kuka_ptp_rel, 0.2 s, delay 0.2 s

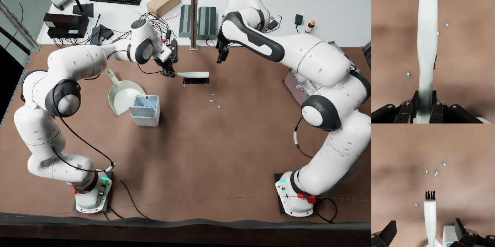R joints 31 19 2 -81 9 106 121, 552 -116 388, -1 18 -98, -100 -2 1, 90. L joints -9 21 -27 -103 -10 133 62, 549 115 251, 0 -34 -94, -100 -2 1, 23. Camera -215 9 1233, 43 3 -90, 2 -100 -2

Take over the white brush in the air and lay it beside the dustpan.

R: PTP_REL {A1 0.02, A2 0.04, A3 -0.02, A4 0.17, A5 0.00, A6 -0.14, A7 0.01}
R: GRIP(90.0)
L: GRIP(0.0)
